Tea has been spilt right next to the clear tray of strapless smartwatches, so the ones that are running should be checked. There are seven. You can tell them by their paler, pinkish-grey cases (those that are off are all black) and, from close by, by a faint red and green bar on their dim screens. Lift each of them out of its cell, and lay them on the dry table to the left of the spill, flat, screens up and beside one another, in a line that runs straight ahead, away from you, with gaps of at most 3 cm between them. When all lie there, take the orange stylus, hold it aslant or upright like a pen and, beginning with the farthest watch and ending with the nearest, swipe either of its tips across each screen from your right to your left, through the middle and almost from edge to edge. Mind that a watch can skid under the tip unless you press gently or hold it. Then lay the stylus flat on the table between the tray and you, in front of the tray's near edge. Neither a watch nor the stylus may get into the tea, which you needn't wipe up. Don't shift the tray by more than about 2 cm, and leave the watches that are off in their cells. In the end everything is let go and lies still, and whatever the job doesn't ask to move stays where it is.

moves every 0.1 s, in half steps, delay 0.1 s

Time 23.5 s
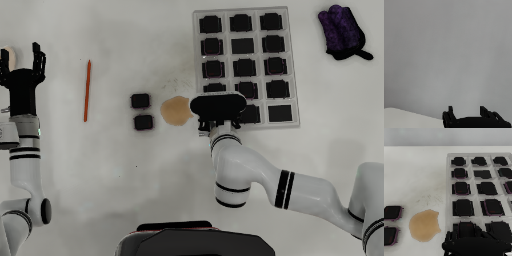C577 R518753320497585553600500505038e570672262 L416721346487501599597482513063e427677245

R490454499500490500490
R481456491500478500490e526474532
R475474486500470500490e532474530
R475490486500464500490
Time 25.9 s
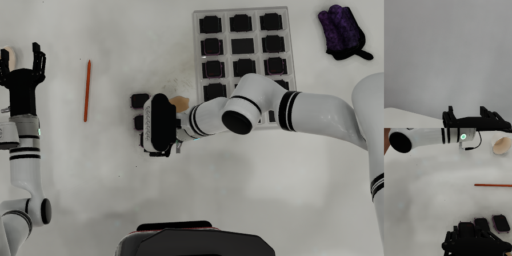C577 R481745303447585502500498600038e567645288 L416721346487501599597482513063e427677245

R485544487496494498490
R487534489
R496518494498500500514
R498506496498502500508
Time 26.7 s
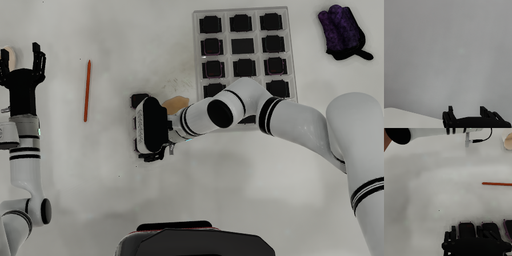C577 R477753302448585497495501600045e559653283 L416721346487501599597482513063e427677245

R500484500
R502466500
R521458513502510502500
R538460524502522500500
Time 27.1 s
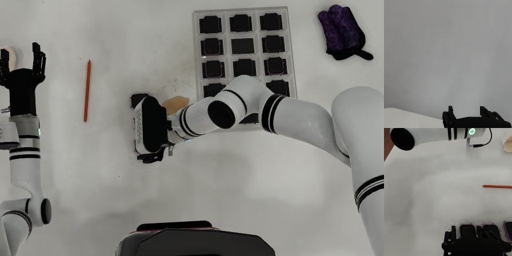C577 R477749301447585497497502600045e562650285 L416721346487501599597482513063e427677245

R548476533504530500500
R549486539506534500500e556492498
R550490533504532500500e563520480
R556500528502534500500
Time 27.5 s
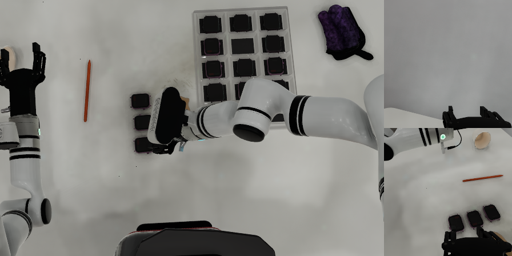C577 R484744306448585508518502598045e571644288 L416721346487501599597482513063e427677245

R560504526502536498500
R554498526502538498500
R556500524500538498500
R556502524500538500500e537544449
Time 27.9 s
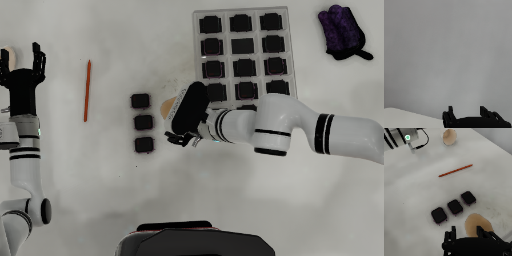C577 R496744312453585524547501588045e582651280 L416721346487501599597482513063e427677245

R556502524500538500500e531544448
R555504518498538500500
R551502519500538500500
R552500521500538498500
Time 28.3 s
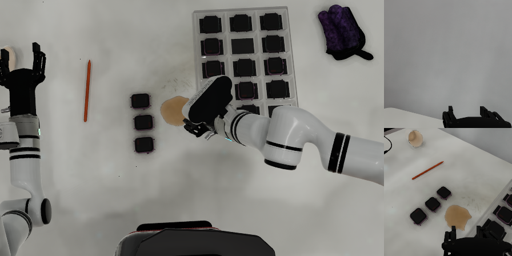C577 R507743318462585537570500572045e588659272 L416721346487501599597482513063e427677245

R549500519498538500500
R548498523500538500500
R550500523500538500500e489532463
R548500521500538500500e486532465
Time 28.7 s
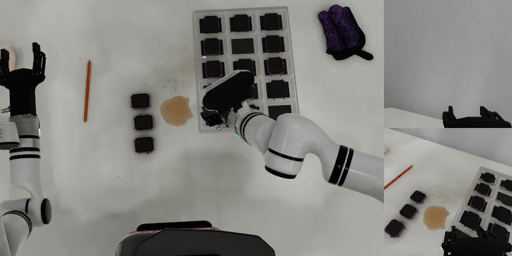C577 R518743324474585546587500549045e588664265 L416721346487501599597482513063e427677245

R549502517498540500500
R543500517498536500500
R527500512500522500500
R525504510500518500500
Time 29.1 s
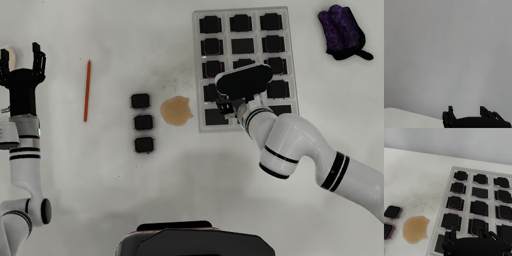C577 R527742328486585551597500526045e585668261 L416721346487501599597482513063e427677245

R527506514500520500500
R527506514500518500500
R519504509498514500500
R514502505500510500500
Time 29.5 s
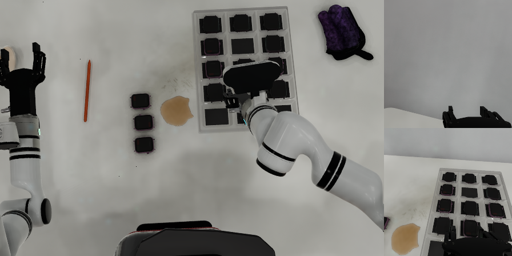C577 R531743330492585553599500514045e584669260 L416721346487501599597482513063e427677245

R510504505500508500500
R511506507500508500500
R513508509500508500500
R511506509500508500500
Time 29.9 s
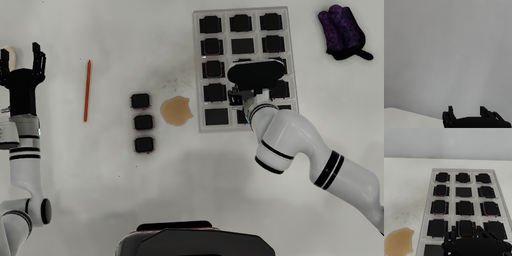C577 R534744332496585553600500508045e583670260 L416721346487501599597482513063e427677245

R509504507500508500500
R504502506
hold
hold
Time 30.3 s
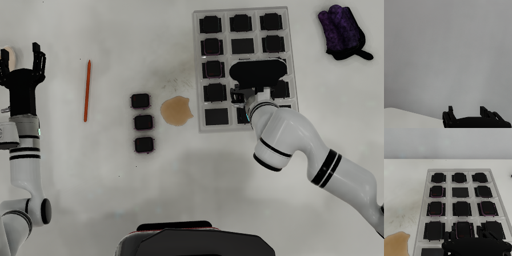C577 R535745333498585553600500505045e582670260 L416721346487501599597482513063e427677245

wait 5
R500512506
R499522510
R501526508
R498526504
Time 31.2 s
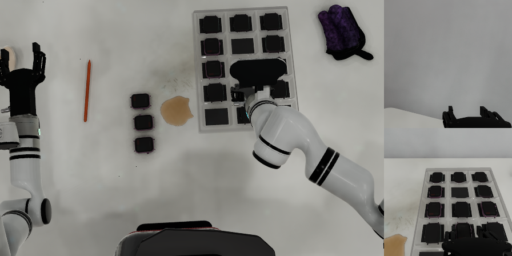C577 R535748334498585553600500504045e581670260 L416721346487501599597482513063e427677245

R498524500
R498522498
R498512498500500500480
R500506498500500500480e504496506
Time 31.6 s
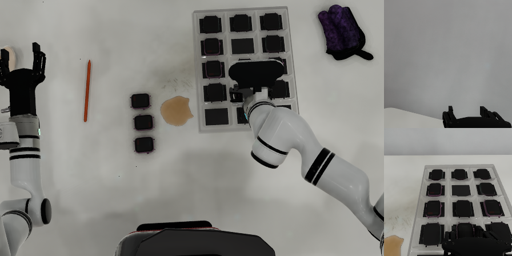C577 R535752335498585553600500504042e579671260 L416721346487501599597482513063e427677245

R500502498500498500488e506494506
R500502498498498500490
R500502496498500500490
R500502496500500500490
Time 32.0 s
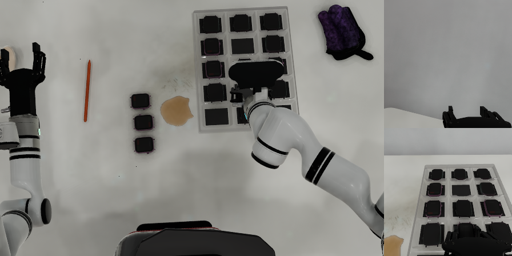C577 R535752335498585553600500504036e580670261 L416721346487501599597482513063e427677245

R500482498
R500464500
R487454493500488500490
R475452484500478500490
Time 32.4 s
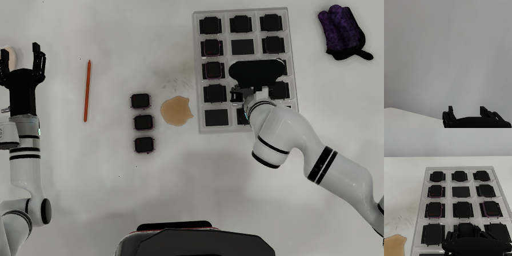C577 R535749334498585553600500504036e580670261 L416721346487501599597482513063e427677245

R464472474500470500490
R458492469502464500490
R453500463502462500490
R457500463500464500490
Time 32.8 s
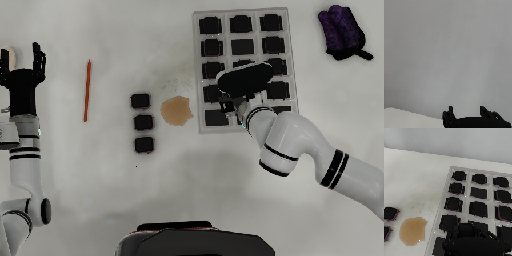C577 R526744328484585551596500529036e586667262 L416721346487501599597482513063e427677245

R456498465500464500490
R454496467500462500490e510494501
R452496465500462502490e508494503
R451498463500466502490
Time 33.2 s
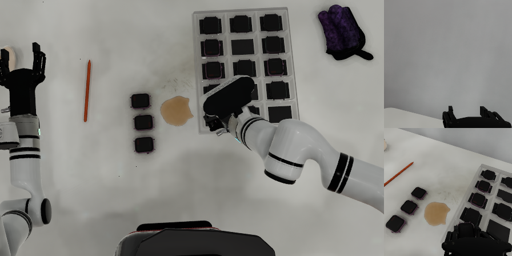C577 R516744320471585544584500555036e588665263 L416721346487501599597482513063e427677245

R453500463500464500490
R450494467502462502490
R454496467502462500490
R456500467500462500490
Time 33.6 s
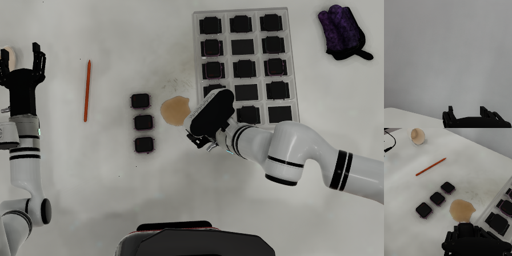C577 R505744311460585534565501576036e589662267 L416721346487501599597482513063e427677245

R454498469500462500490
R456498469502464500490e482486527
R452498467502464500490e476488526
R449500461500464500490
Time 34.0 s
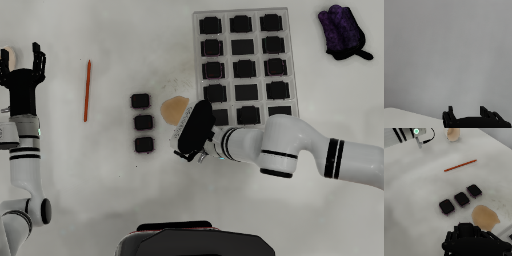C577 R497745304453585523544500590036e586658273 L416721346487501599597482513063e427677245

R447496463500462502490
R448496465500462502490
R450496467500464500490
R447496463500464500490
